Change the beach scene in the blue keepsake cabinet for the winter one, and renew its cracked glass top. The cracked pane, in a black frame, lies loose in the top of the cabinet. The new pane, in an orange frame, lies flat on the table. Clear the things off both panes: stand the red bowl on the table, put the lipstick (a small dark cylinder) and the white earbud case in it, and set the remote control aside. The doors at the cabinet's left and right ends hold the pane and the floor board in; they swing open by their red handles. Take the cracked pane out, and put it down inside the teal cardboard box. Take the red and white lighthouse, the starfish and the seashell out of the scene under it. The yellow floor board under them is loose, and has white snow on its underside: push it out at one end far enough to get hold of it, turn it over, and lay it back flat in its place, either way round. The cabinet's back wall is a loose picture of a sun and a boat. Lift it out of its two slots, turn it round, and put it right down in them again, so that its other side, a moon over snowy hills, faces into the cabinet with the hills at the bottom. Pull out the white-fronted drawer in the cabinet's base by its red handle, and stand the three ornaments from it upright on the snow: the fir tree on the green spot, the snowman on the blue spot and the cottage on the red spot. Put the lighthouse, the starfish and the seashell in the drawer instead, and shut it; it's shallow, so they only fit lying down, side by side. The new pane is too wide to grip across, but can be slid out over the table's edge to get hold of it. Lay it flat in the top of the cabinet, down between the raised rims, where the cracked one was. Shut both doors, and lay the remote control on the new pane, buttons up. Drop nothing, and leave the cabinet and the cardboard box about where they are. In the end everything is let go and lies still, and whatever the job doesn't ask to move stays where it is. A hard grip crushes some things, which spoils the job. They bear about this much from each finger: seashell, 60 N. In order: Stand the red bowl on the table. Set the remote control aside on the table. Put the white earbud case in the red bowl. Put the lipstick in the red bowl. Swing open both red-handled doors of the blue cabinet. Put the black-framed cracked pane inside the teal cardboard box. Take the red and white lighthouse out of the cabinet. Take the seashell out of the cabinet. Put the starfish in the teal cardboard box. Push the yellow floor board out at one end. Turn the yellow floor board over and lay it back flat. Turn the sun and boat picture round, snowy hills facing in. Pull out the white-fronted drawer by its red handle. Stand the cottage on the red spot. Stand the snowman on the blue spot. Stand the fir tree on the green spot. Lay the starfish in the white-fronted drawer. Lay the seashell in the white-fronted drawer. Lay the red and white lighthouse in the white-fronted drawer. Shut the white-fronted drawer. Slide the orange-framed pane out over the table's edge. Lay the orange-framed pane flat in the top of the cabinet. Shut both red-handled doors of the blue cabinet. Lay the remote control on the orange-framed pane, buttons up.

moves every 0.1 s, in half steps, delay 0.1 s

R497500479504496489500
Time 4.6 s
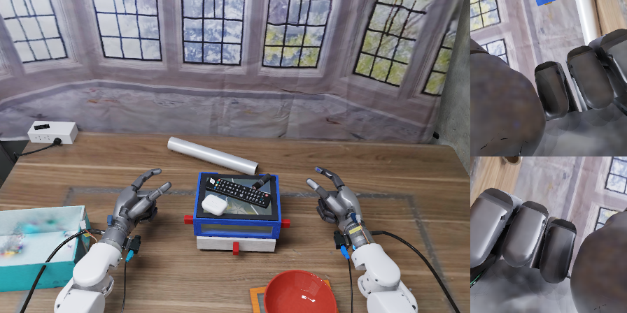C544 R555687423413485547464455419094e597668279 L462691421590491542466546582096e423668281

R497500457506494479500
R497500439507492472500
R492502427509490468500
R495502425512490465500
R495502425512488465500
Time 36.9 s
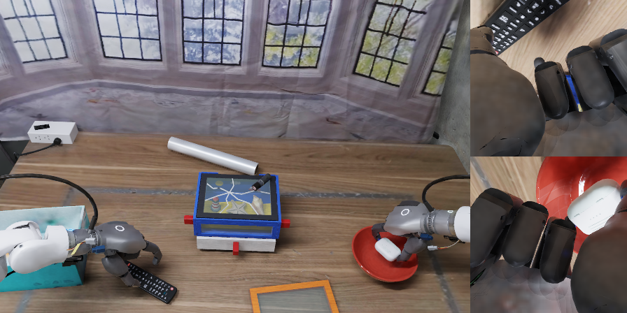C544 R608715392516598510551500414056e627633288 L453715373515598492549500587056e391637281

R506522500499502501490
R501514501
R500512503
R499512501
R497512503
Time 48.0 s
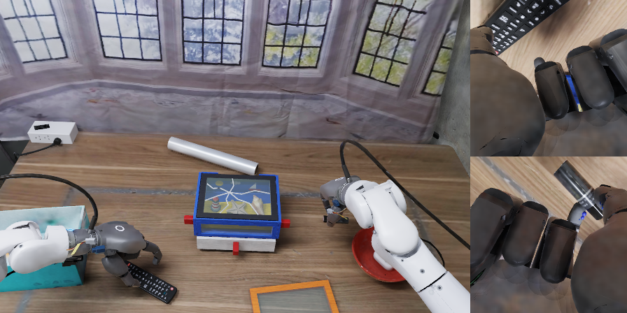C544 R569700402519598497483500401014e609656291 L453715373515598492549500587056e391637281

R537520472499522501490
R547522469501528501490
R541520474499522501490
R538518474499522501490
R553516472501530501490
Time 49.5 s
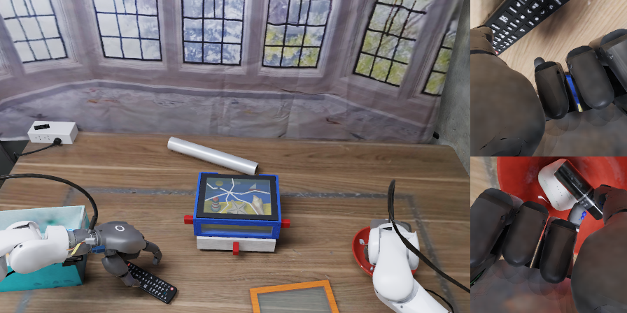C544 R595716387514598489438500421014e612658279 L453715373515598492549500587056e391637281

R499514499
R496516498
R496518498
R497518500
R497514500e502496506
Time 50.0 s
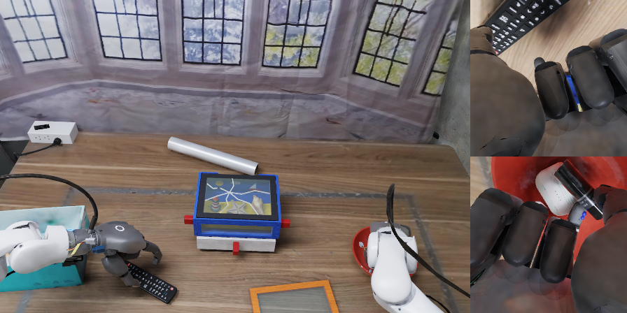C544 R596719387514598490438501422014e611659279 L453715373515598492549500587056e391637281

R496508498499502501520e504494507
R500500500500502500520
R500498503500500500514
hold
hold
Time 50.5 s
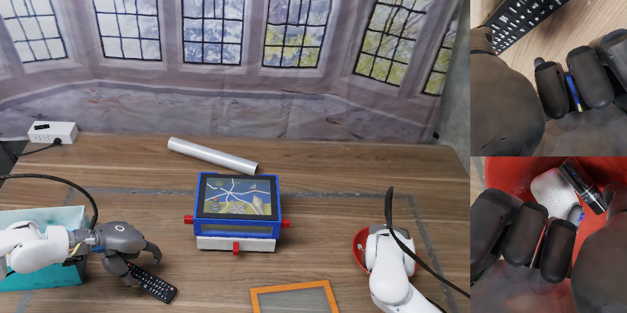C544 R596721387514598489437500422028e612658280 L453715373515598492549500587056e391638281

hold
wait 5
R500476500 L511492512502494496500
R500454500 L521482524505486493500
R481438512507494505500 L532470536505480490495
R463436522511490509500 L536466540505478488495
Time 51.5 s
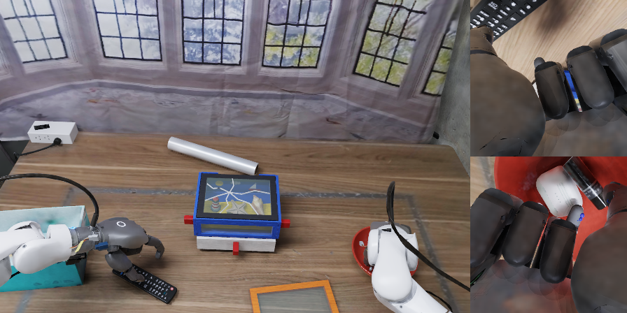C544 R595716386513598488438499422028e613657280 L455712376519598494543497590056e391638280

R465450518508490509500 L528472534505482490500
R455466519509486510500e511488504 L528472534505482490490
R443474524512482513500e509494498 L530468543505480490490
R442478522512482513500 L530466543505480490500
R441480518510482515500 L530466543504480489490
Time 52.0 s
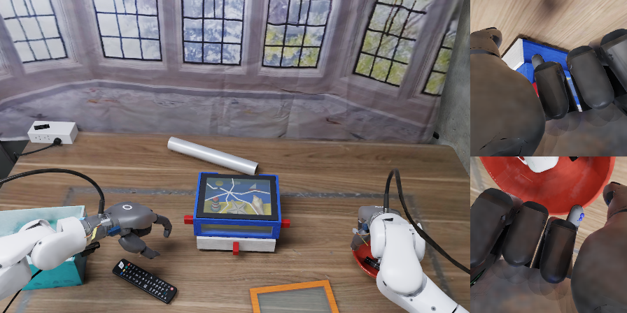C544 R583707392504600498448500414028e615655280 L462705387527596503525490596042e392641278

R435480517512482516500 L530464546504478486489
R444482515510484515500 L527468540504482489500
R444482512512484516500 L532470536504480489500
R440480513513480518500 L535470536504476486500
R450484510510484515500 L532474527504482489500
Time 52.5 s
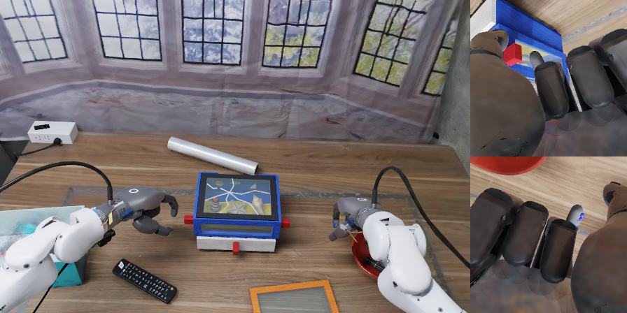C544 R567702396489599507463502407028e614657277 L468698398535593511504486599031e396646278

R453484510510484515500 L530482519502484490500
R443482511513482518500 L532482517504482489500
R457486509510486515500 L529486509502488490500
R463488506509488513500 L517494501500496494500
R464486508511488512500
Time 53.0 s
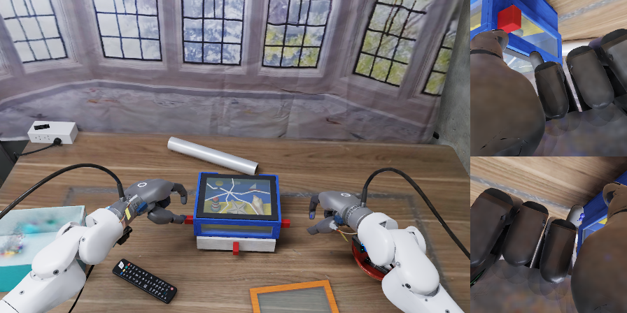C544 R554698398474596514477508403028e613659275 L475693402541589519490484598031e401652278

R466488506509488510500
R474490504506490510500
R487494503502496506500
R490494504504498504500
R484494503504496504500
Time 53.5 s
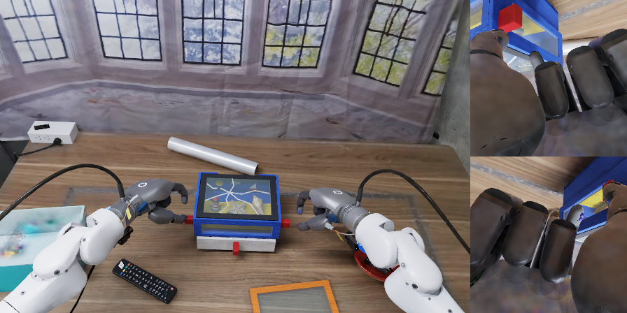C544 R547696399465592517484512402028e612660274 L475693402541589519489484598031e401653278

R484494503504494504500
R487494503504496504500
R487494503502496506500
R486494502502496506500
R491494505504498504500
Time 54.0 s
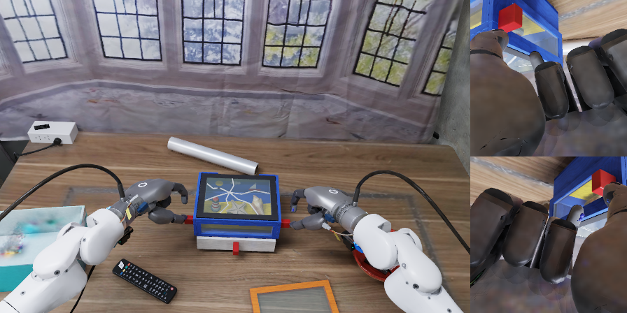C544 R543695400461590518488514402028e612660274 L475693402541589519489484598031e401653278

R496494504
hold
hold
hold
R497512500 L501514499
R494524500 L504526499
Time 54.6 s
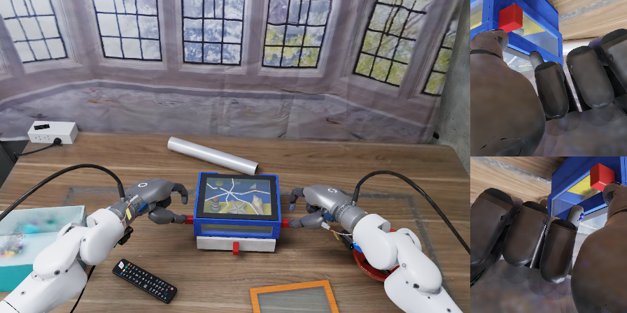C544 R542694400459589519489516402028e611660274 L475693402541589519489484598031e401653278

R493528498 L504530496
R493526498 L506524498
R494522500 L503520500
R496520498 L503518500
R496516498 L503516500500500503500
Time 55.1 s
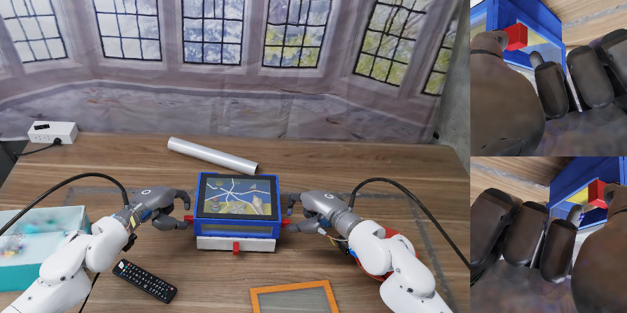C544 R541699400459589519488516402028e610662274 L476699402542589519489484598031e402654278

R494516500 L503514500
R496512498 L501508501
R493506498499498499495 L501502501500500500495
R492500499499498499495 L505498503500500500495
R492500499500498500489 L505498503501500501489
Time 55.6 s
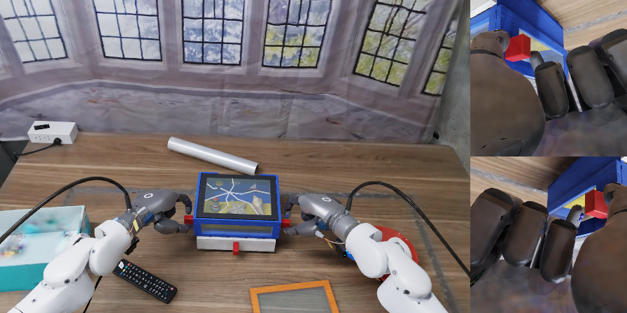C544 R540702400459589518489515402027e609662274 L477702402541589518490485598027e403655278

R494500500500500500489 L501498501501500501489
R497502500500500500491 L500498500500500500491
R500500500500500500493 L499498501500500500493
R500500500500500500495 L499498501500500500495
R500500500500500500495 L499498501500500500495
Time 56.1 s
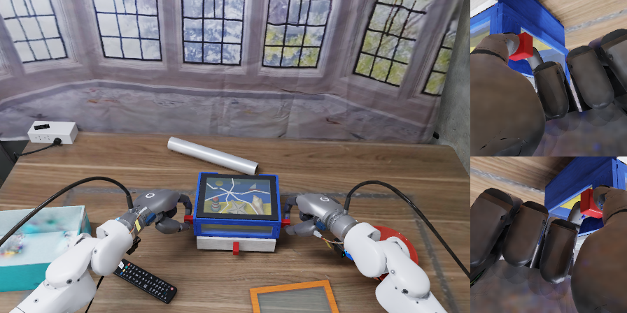C544 R539702400459589518489515402012e609662275 L478702402540590519490484598012e403655279

R520500504500488500495 L480500507500512500495
R539500508500474500505 L461500510500526500505
R553500515500470497500 L446498518501530501500
R550500517502474496500 L448498522503524503500
R542500517500480497500 L456498523501520501500
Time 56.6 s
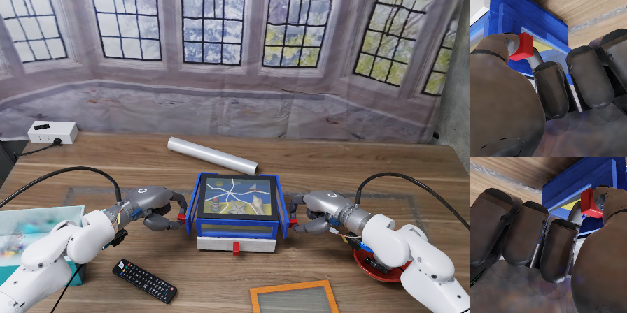C544 R545702401456589510509515402012e613656281 L472702403544589510509484598012e402651285

R532500515501488499500 L466498519501514501500
R528500513501490499500 L472498520500510503500
R525500513500490500500 L478498517500508503500
R525500513499492499500 L478498517500508500500
R523500514499492499500 L478498517500508500500
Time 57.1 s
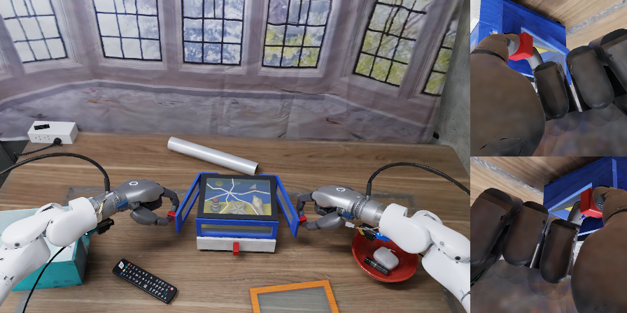C544 R550702403455589505521515403012e614652289 L467702405545589504521484596011e403647294

R522500513500492500500 L478498517501506501500
R522500513500492500500 L479498519501506501500
R518500511 L484498515
R512500508500500497523 L489498512500500500523
R508500506500502497523 L494498508500498500523
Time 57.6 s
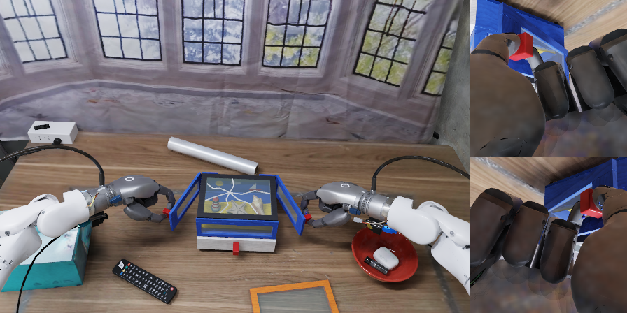C544 R553702404455589502527516405014e613649295 L464702407545589502527484595014e406645300

R505498503500502500511 L497498505500498500511
hold
hold
hold
hold
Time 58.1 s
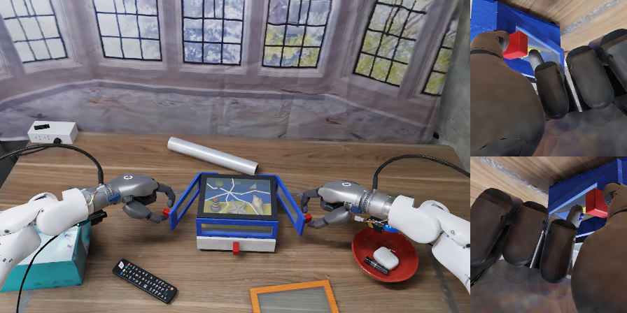C544 R554701405455589502526516405028e614649294 L463701408545589503526484595028e405645299

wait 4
R500478500 L500480500
R500456500 L499458499
R493448498505504490505 L503446495505498509506
R486452494507510481505 L508450491509494519506
R474470480509512474509 L518470481511492528510
R469488477510512469508 L523490474511490533508
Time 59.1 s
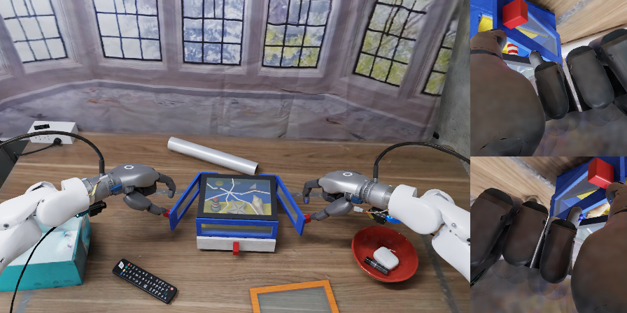C544 R553692405467594508521516403036e617648289 L464691407533594509523483596037e400643293

R466496474510514469510 L527498470511490533510
R463496474510514469508 L529498472511492530508
R462500475510514469510 L530504473511492530511
R458504473509512471508 L528508475512490532508
R462532478505506482506 L525536477506494519505
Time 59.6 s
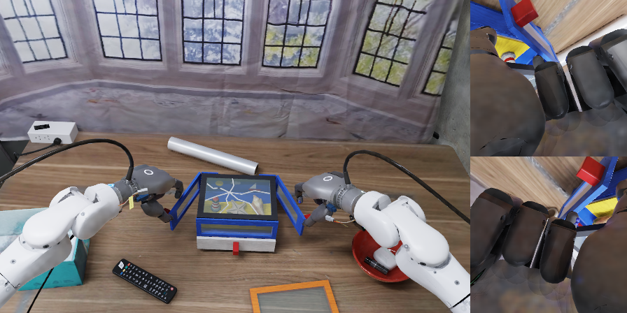C544 R549692400500598520511520403051e617651283 L468692403501598521518479596053e396643286

R471556486503502492500 L521560484500500506500
R517546504499504496500 L478550506497498503500
R550526514496506498500 L448522522499494501500
R555506523500506497500 L444502528500494503500
R555500534500508497500 L444496539500492503500
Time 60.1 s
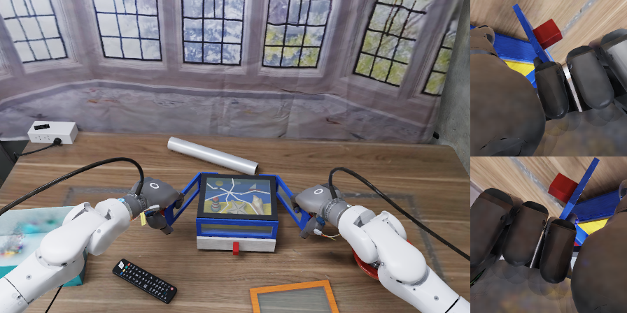C544 R552700401505598520509520402054e616653283 L464701403498598520516480597054e398645286

R554500543499508499500 L445494549500492503500
R554496543500508497500 L452494548500492503500
R547494550500508497500 L463494552500492503500
R538496555499508499500 L471496555500492503500
R531496553499508499500 L474496552499494501500
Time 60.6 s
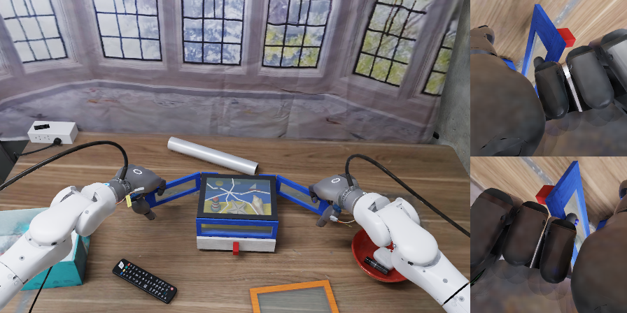C544 R564700411507598518503518402054e616651288 L453700415494598519510481598054e399644291

R517496531 L487496530
R510498526 L490496528500496500500
R508500527499504499500 L493498528
R508500527 L493498528500498503500
R504500523 L494498521
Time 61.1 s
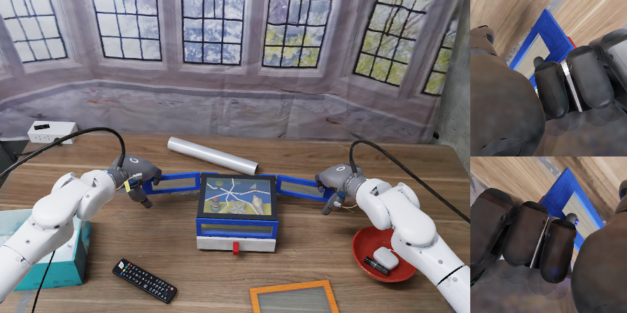C544 R567699418509598517500517402054e613650293 L451700421494598518508482598054e402644296

R503500519 L497498518500498500500
R502500517500502500500 L499500517
R502500517 L499500517500498500500
R502500517500502500500 L499500517
R502500517 L499500517499498501500
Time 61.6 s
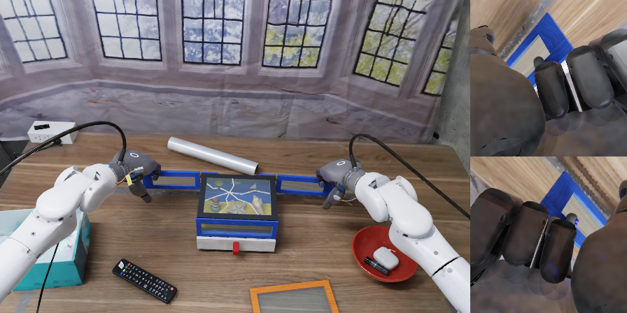C544 R568699422509598517499517401054e611650296 L450700426493598518506482598054e404644300

R502500514500502500500 L498500513
R501500507 L498500507
hold
hold
hold
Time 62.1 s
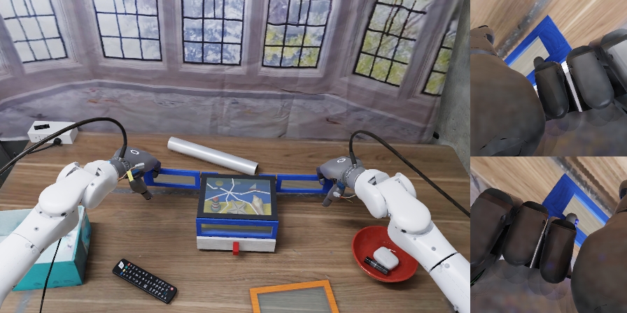C544 R568699424509598517498517401054e611650297 L450699428492598518505483598054e405643301

hold
R498490489 L500490484
R497480473 L502480469
R497464473 L496458466495496497500
R500454479 L492444470486492491500
R499466490 L488446481481488488500
R500486497 L484456488475484484500
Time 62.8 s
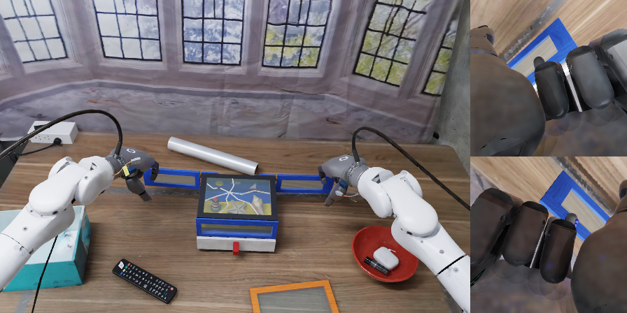C544 R568693419509598517498517401054e613649295 L450693420496600509501492600054e402642299

L486464491474484483500
L489466494474484483500
L489470494473482481500
L491470492474482480500
L491472492476482482500
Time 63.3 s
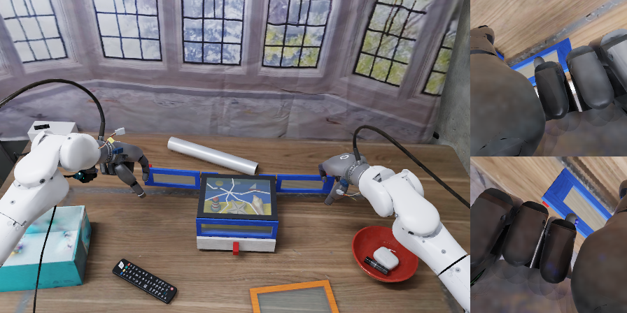C544 R568692419509598517498517402054e614648295 L447687415512598483488519597054e403638304

L491476492474482480500
L492478491474482480500
L492480491474482480500
L495482491476480479500
L495484491476480479500e499478514
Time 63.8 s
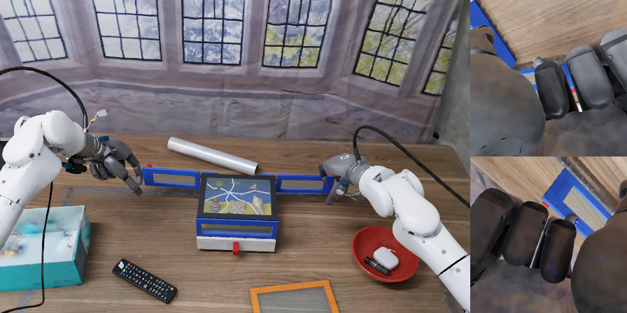C544 R568692419509598517498517401054e614648295 L446683411533587463479545587054e406635309

L496488490477480480495e495476512
L491494490477480483495
L494498487476478482500
L501500489474478480500
L506500489477478480500e497484508
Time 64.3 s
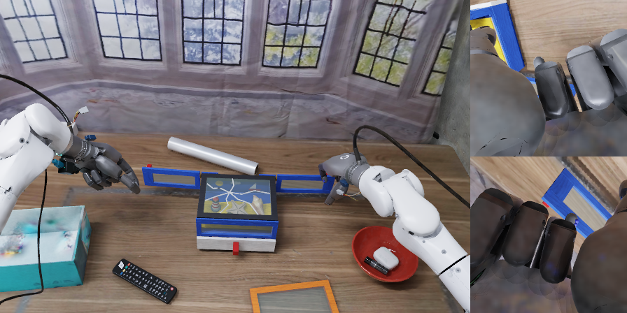C544 R568692419509598517498517401054e614648295 L445682407555569453475567570052e406632312

L506500492477476480500e494482505
L498510491475476484495
L505512493477476483495
L516514494478476482500
L520516496478474482500
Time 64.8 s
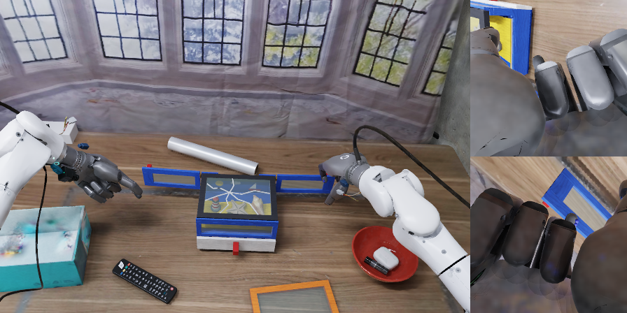C544 R568692419509598517498517401054e614648295 L448683405575548455476584548046e407631313

L523522499477472483495e504500504
L528524502478474482495e504500504
L525528504480474486500
L529526509480472486500
L543526513480472483500
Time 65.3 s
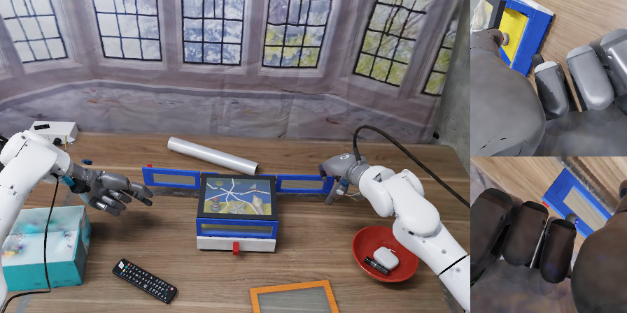C544 R568692419509598517498517401054e614648295 L454689405591527468480595526041e410633315

L548526518481470482500
L554524524484470482500
L556522527486470481500
L537512515491482487500
L532508515494484490500
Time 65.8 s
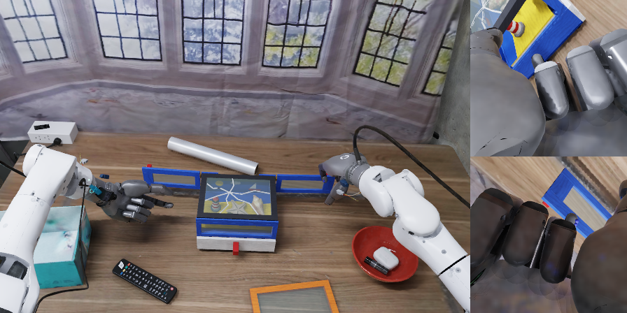C544 R568692419509598517498517401054e614648295 L466695411599511489490599508041e418640316

L530508522495480491500
L537506518495482488500
L532506515495486491500e516512500
L523502514496490493500e508506501
L511504512497492497500
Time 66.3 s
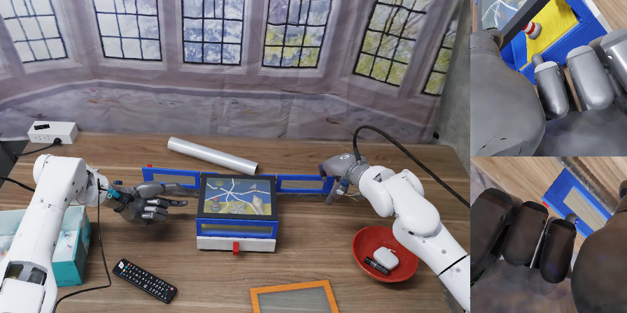C544 R568692419509598517498517401054e614648295 L474697415600503503497600502041e424645316

L512502511499492496500
L514500509499492496500
L514502506499494496500
L515498508499494496500
L511500506499494496500
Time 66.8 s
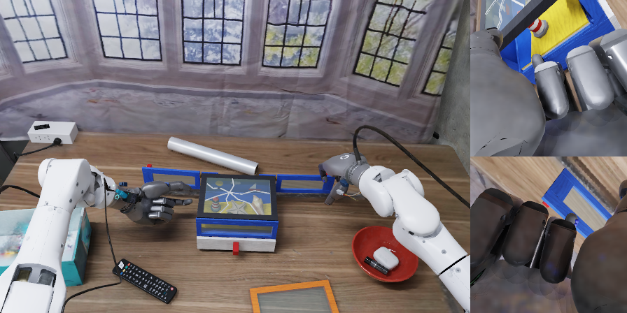C544 R568692419509598517498517401054e614648295 L477697418600501509499600501041e427646316

L505498503e492500497
Le487496498
L490508501
L493504501
hold
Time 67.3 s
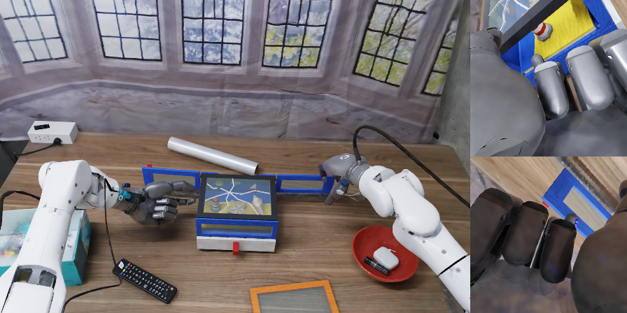C544 R568692419509598517498517401054e614648295 L478698418599500511500600500041e427647316

hold
hold
hold
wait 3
L510500499
L521500497
